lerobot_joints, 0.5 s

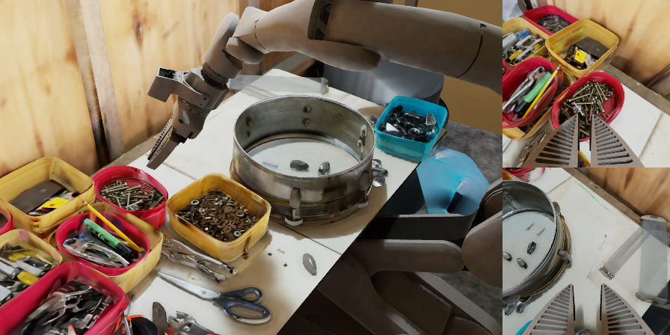R joints 47 -69 -130 -109 91 -61 13, 535 -263 216, 30 26 -92, 64 -77 0, 41. L joints -27 33 134 -80 -167 1 56, 721 298 156, 46 30 -83, 56 -83 1, 17. Camera 49 1015 881, 40 -68 -61, -86 -51 0
{"right_j1.pos": 47.2, "right_j2.pos": -69.5, "right_j3.pos": -130.0, "right_j4.pos": -108.8, "right_j5.pos": 91.1, "right_j6.pos": -61.1, "right_j7.pos": 12.8, "right_grip.pos": 34, "left_j1.pos": -26.9, "left_j2.pos": 32.8, "left_j3.pos": 134.4, "left_j4.pos": -80.3, "left_j5.pos": -166.9, "left_j6.pos": 0.5, "left_j7.pos": 55.6, "left_grip.pos": 14}

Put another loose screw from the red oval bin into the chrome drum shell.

{"right_j1.pos": 47.2, "right_j2.pos": -69.5, "right_j3.pos": -130.0, "right_j4.pos": -108.8, "right_j5.pos": 91.1, "right_j6.pos": -61.1, "right_j7.pos": 12.8, "right_grip.pos": 35, "left_j1.pos": -21.2, "left_j2.pos": 32.1, "left_j3.pos": 132.5, "left_j4.pos": -74.3, "left_j5.pos": -165.0, "left_j6.pos": 2.1, "left_j7.pos": 54.3, "left_grip.pos": 15}
